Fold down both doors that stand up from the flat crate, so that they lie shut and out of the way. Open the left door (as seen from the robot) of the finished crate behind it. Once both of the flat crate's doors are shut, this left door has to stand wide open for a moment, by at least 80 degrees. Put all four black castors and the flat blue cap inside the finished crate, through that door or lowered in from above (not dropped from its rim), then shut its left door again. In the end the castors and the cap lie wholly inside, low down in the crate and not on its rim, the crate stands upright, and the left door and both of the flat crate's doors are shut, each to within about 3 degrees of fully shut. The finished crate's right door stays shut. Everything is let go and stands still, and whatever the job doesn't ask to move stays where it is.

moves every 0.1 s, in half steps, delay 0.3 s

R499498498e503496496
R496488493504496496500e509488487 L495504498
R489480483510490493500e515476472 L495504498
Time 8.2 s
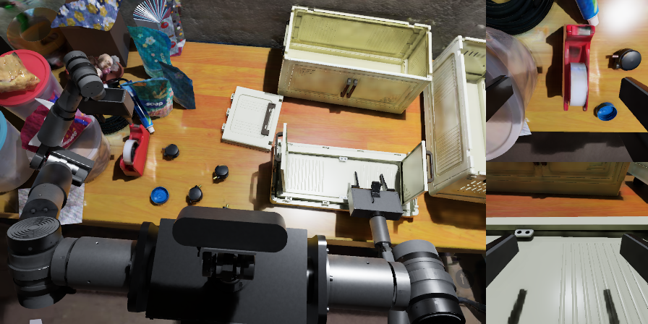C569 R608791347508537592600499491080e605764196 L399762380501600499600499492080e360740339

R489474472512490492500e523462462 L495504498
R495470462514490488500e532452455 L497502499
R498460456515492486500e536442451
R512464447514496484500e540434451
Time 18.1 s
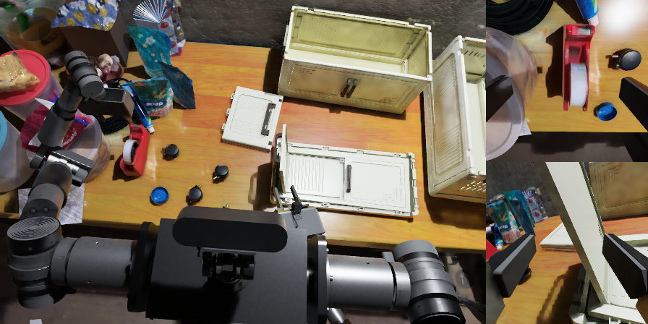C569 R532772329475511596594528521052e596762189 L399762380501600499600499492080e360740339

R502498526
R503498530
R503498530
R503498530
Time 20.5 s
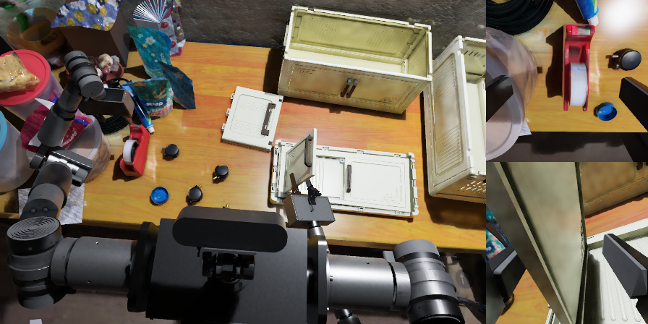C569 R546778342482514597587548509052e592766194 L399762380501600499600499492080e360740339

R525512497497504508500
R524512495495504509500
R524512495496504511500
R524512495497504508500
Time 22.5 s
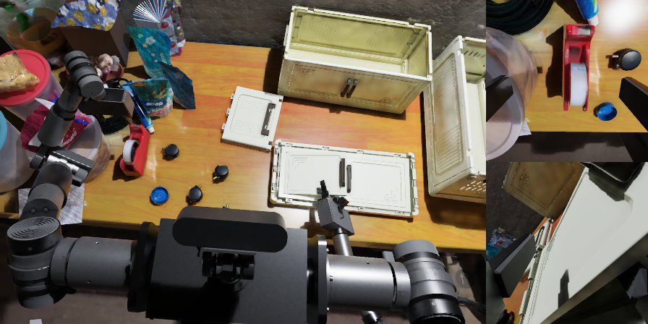C569 R571790338491523597563576488052e615761193 L399762380501600499600499492080e360740339

R499502476
R495502471
R495502471
R497502470
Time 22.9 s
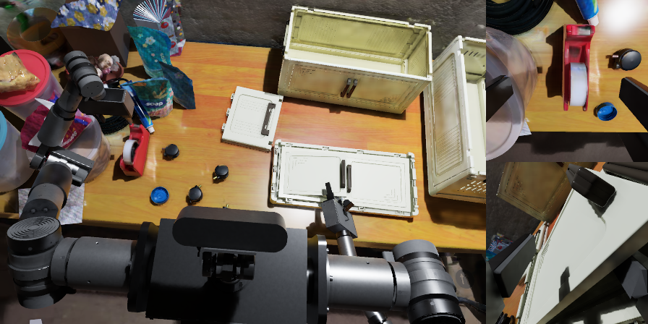C569 R575792336493524597560579485052e619759192 L399762380501600499600499492080e360740339

R497502470
R497502470
R496500473
R497502481
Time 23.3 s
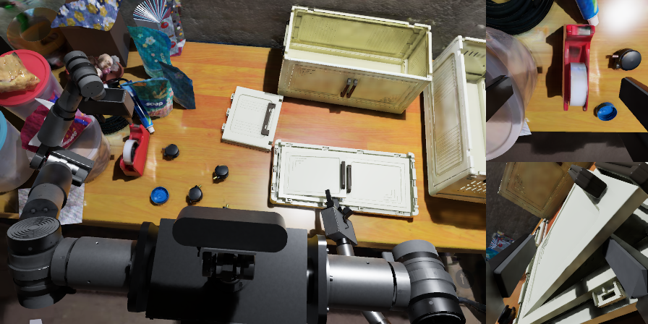C569 R575792330493524597560579485052e623755190 L399762380501600499600499492080e360740339

R497460477
R497416470
R498446479e481466462
R498490492e488488484
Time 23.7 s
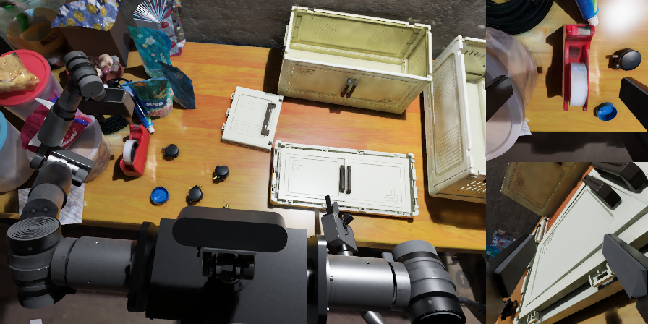C569 R574790325493524597560579485052e626751188 L399762380501600499600499492080e360740339

hold
hold
hold
hold
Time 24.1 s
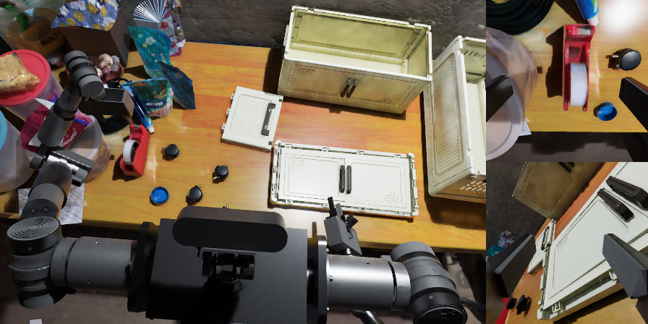C569 R573781321493524597560579485052e624746182 L399762380501600499600499492080e360740339

R497496504502498499500e498502501
R486490516505494497500e495512509
R469484531511488495500e492528520
R453476545514482493500e489542532
R443474557517478489500e486552545
R435474563519474484500e485562554
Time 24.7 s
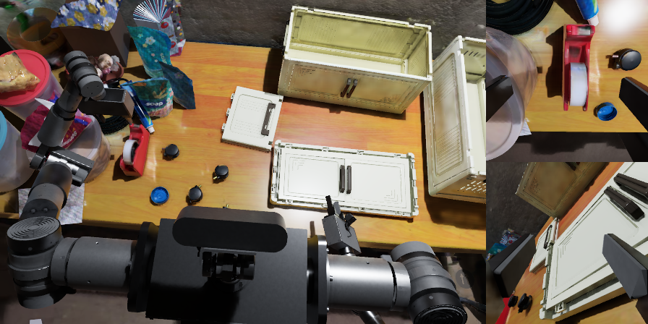C569 R571780323489522597561578490052e623748184 L399762380501600499600499492080e360740339

R433480571519472480500e482566567
R434488579517472476500e480570581
R442500586514476471500e479570593
R455510594510480466500e477568603
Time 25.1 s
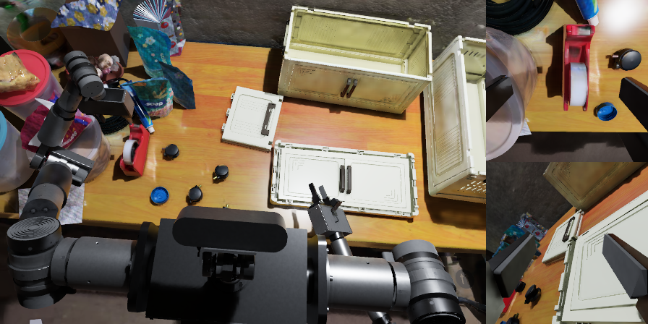C569 R557776334472512595569571511052e620759194 L399762380501600499600499492080e360740339

R474518605506484463500e478562613
R499520619503490461500e478556622
R520522626498498461500e476548628
R545512632497508462500e477536630
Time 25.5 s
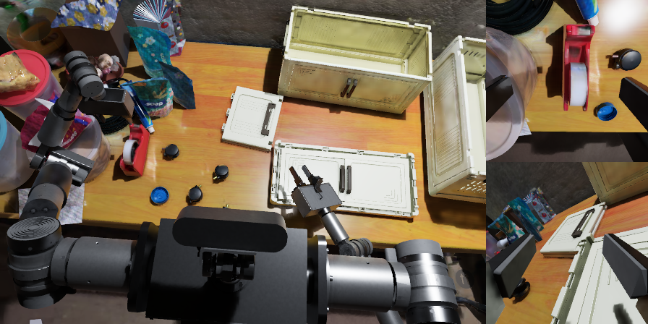C569 R545780352457514589580552530052e615773213 L399762380501600499600499492080e360740339

R565504631494516465500e479526629
R582492629493520468500e479516629
R594478619491526473500e479506624
R601466606493530477500e482498616
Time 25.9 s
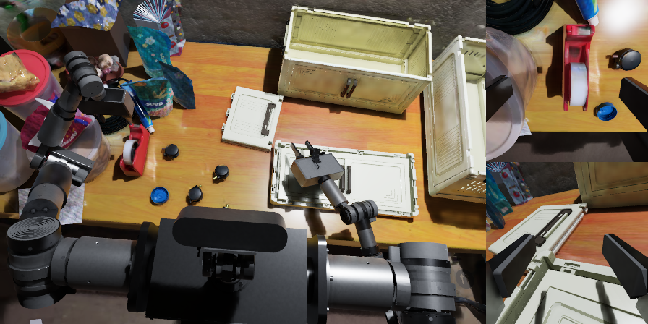C569 R551787377465531588592526527052e611782238 L399762380501600499600499492080e360740339

R599456592495530480500e483492606
R594452574494530487500e484488595
R581452556496526491500e486486580
R565458541496522493500e489486563
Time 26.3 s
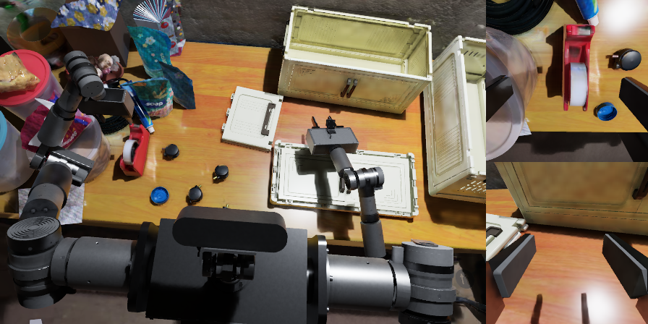C569 R570786398488542590599509509052e607783261 L399762380501600499600499492080e360740339

R547468528498518496500e492488546
R526478516501510497500e495492527
R508490507e498498510
hold
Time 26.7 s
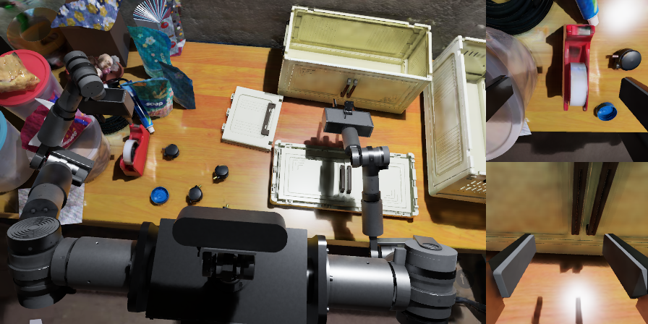C569 R589777411511547587599500487052e604781278 L399762380501600499600499492080e360740339

hold
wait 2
R500502504500500500465
R500502509500500500465
R500502509500500500485
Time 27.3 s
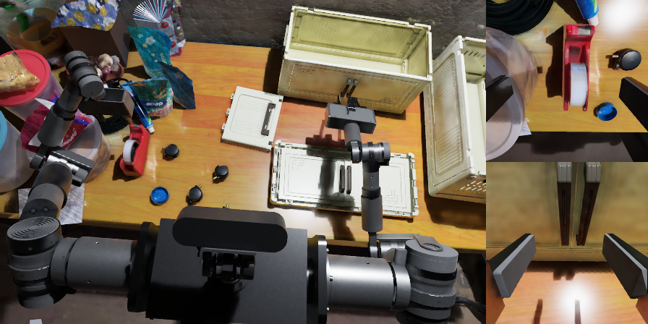C569 R591775412514547587599499484052e604780281 L399762380501600499600499492080e360740339

R499502507
R499504507
R499504507
R499502507
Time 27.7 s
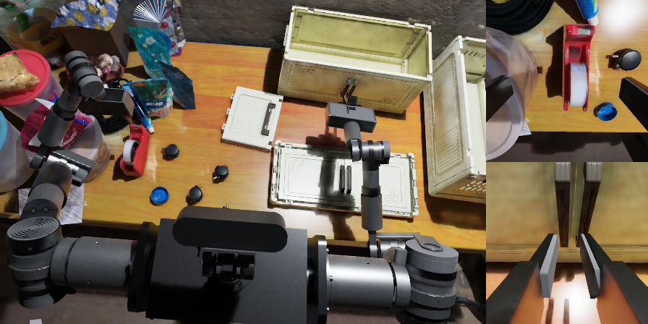C569 R592776414515547587599499484017e604779281 L399762380501600499600499492080e360740339

R499500507
R500502504
R500502504
R501502506
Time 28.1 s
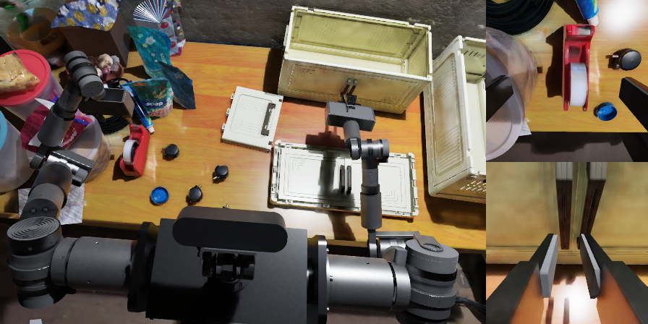C569 R592777415515547587599499484017e603779282 L399762380501600499600499492080e360740339

R499502507
R498502505
R498502505
R501502506
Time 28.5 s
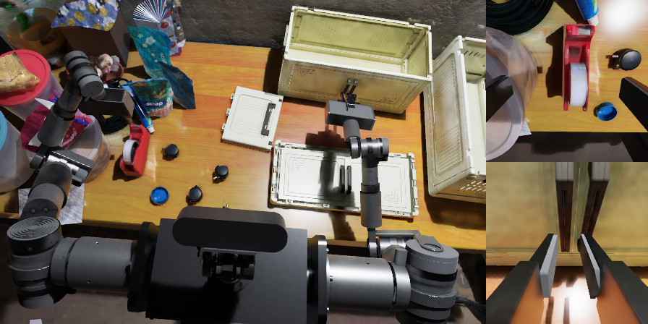C569 R592777416515547587599499484017e603779283 L399762380501600499600499492080e360740339

R500502504
hold
hold
hold
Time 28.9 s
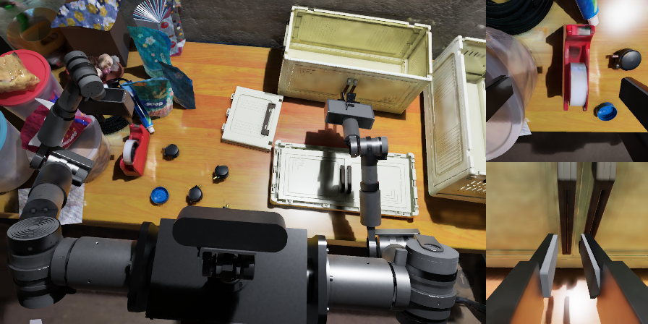C569 R592778417515547587599499484017e603779284 L399762380501600499600499492080e360740339

hold
R498500505
R497502508
R496502506
R498502505
R501504506
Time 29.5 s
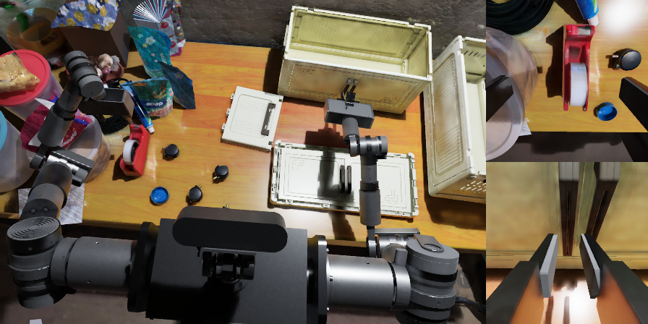C569 R591778418515547587599499484017e603779284 L399762380501600499600499492080e360740339

R502504508
R501502506
R501502506
R501502506
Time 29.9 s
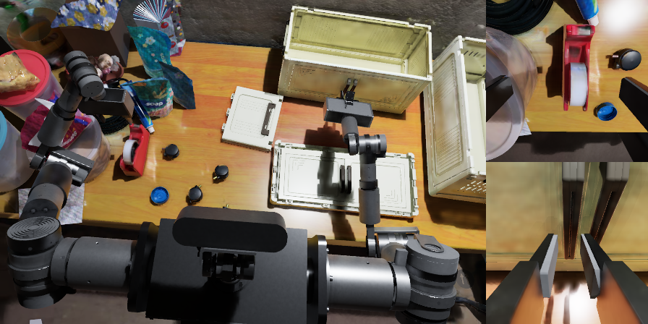C569 R591778420515547587599499484017e602778285 L399762380501600499600499492080e360740339

R501502506
R501502506
R500502504
R500502504
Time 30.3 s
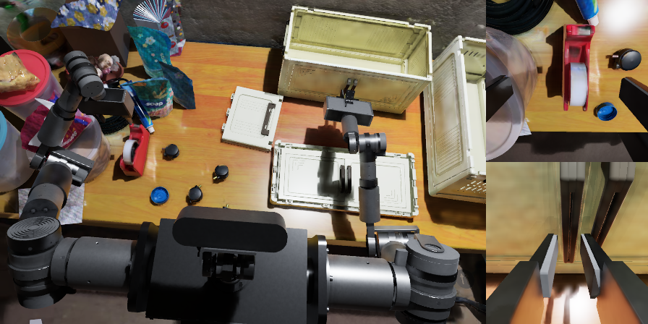C569 R592779421515547587599499484017e602778286 L399762380501600499600499492080e360740339

R501502506
R501502506
R501502506
R500502504
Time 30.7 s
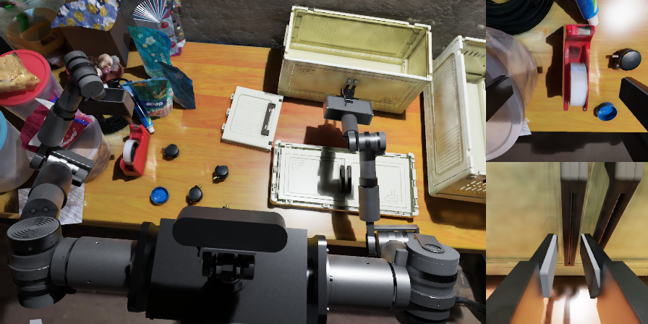C569 R592779422515547587599499484017e602778287 L399762380501600499600499492080e360740339

hold
hold
hold
hold
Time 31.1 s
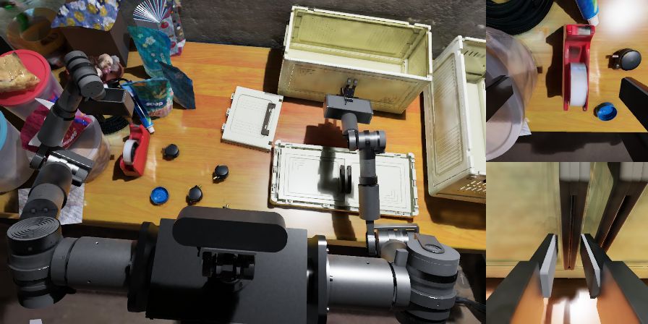C569 R592780423515547587599499484017e602778287 L399762380501600499600499492080e360740339

R500502500498500501495
R500500500500500500495
R500498500501500502495
R502502499500500500495
R503500501500500500495
R496500488500506500508
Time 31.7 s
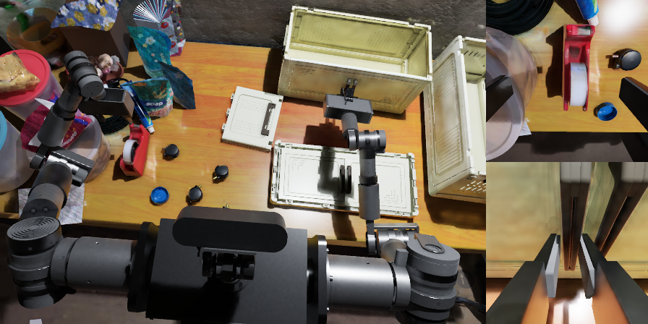C569 R592780424515547587599500484013e602777288 L399762380501600499600499492080e360740339

R493500477500514500500
R487500473500516500500
R485500474500514500500
R485500478500510500500
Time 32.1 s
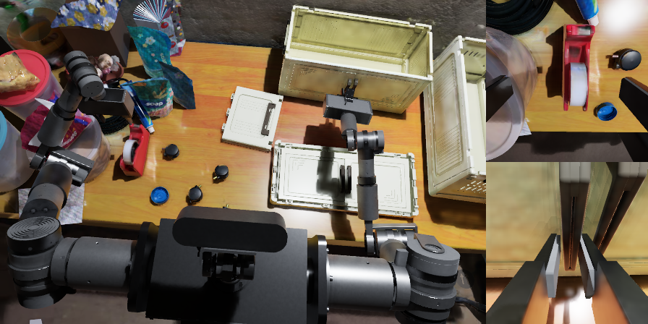C569 R592780422518547586598500480013e600778287 L399762380501600499600499492080e360740339

R486500480500510500500
R486500480500512500500
R484500481500512500500
R485500483500510500500
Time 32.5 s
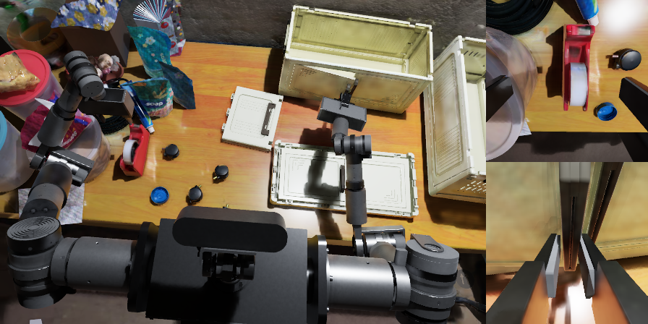C569 R590780417527547584595500469013e592779285 L399762380501600499600499492080e360740339

R486500485501508502500
R488500486498508501500
R490500489498506501500
R489498492500506500500
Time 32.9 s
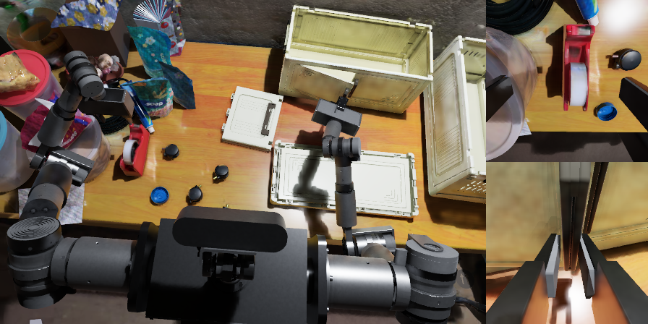C569 R589780414535547581592500461013e585780284 L399762380501600499600499492080e360740339

R493500490500506500500
R489500492500506500500
R491500491
R492500493500504500500
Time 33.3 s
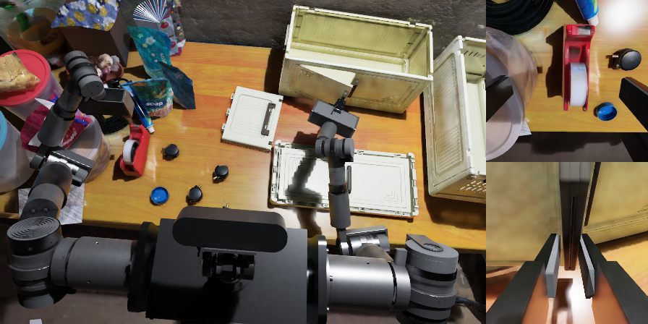C569 R587780411539547579589500455013e580779283 L399762380501600499600499492080e360740339

R495502494
R493500495500504500500
R495500494
R493500495500502500500
